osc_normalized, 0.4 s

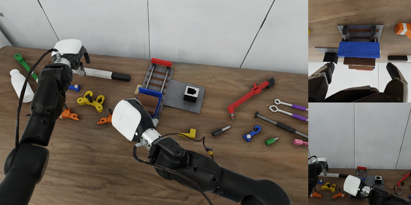R 474 40 81, 69 -23 -69, 25 96 -8, 94, tips -15 94 180, -13 214 171, -12 129 110, -34 125 105, -51 127 109. L 660 268 44, 4 -26 -97, 100 -4 5, 39, tips 54 125 171, 50 186 164, 41 132 105, 62 128 97, 78 128 96. Camera 170 -50 759, 46 6 -88, 12 -99 -1

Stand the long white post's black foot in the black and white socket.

[0.000, 0.000, 0.000, 0.000, 0.000, 0.000, -0.93, 0.000, 0.000, 0.000, 0.000, 0.000, 0.000, 0.000, 0.000, 0.000, 0.000, 0.000, 0.000, 0.000, 0.000, 0.000, 0.004, 0.002, 0.006, 0.004, -0.002, 0.000, 0.26, 0.000, 0.000, 0.000, 0.000, 0.000, 0.000, 0.000, 0.000, 0.000, 0.000, 0.000, 0.000, 0.000, 0.000, 0.000]
